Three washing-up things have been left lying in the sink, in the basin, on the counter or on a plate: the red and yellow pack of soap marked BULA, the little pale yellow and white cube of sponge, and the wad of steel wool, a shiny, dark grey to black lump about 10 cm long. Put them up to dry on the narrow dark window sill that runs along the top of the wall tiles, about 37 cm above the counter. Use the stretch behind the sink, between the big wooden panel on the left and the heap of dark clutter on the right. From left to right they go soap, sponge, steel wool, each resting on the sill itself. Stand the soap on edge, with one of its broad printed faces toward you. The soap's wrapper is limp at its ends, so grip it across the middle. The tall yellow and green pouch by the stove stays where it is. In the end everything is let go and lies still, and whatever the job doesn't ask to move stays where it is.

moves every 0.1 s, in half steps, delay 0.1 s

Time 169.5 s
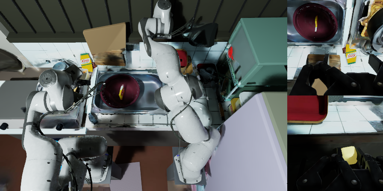C562 R519721490494592539400493500037e536673345 L406715387500587550400498503089e417675236

R500498500502500501522
R500498500502500501522
R501498498500500500522
R501500498500500500515
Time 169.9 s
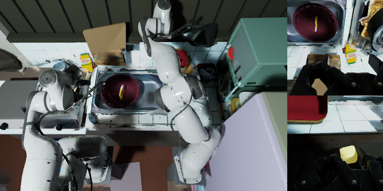C562 R519721490494592539400493500053e536673345 L406715387500587550400498503089e417675236

R501500498500500500506
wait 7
R501496496 L501510498498496499500
R502492494 L499522496494490498500
R501482488 L500554487488478499500
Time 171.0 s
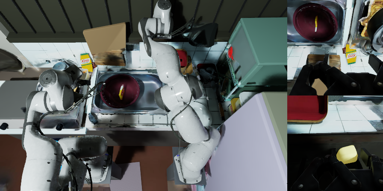C562 R519721490494592539400493500059e536673345 L406716387500587549400498502089e418675236

R503470484 L499580481480466498500
R506438466500506500500 L499616475471450498492
R509410448498514499500 L499642468466438496492
R512418433497540497500 L500660465460432494490
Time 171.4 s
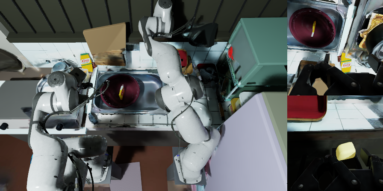C562 R519715489493591542400492501059e536671343 L407730383492592539402499482080e422672239

R510438424494564498500 L502666465458428494500
R510468424494580498500 L501668467459426492492
R508490429494588498500 L502670471459426492500
R516504430497592497500e442512462 L502672473460428493493
